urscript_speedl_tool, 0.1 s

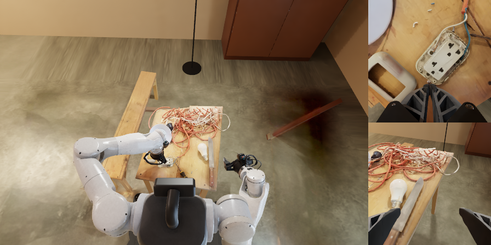R 283 1056 462, -21 60 77, 96 -1 27, 82. L -134 1161 490, 1 100 0, 69 -1 -72, 1. Camera 1222, 2 84 55, 100 -2 0

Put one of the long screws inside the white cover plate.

speedl(in_tool([0.000, 0.000, 0.000, 0.00, 0.00, 0.00]), a=5) # right
rq_move(0) # right
speedl(in_tool([-0.020, -0.151, 0.016, 0.05, 0.01, 1.31]), a=5) # left
rq_move(255) # left
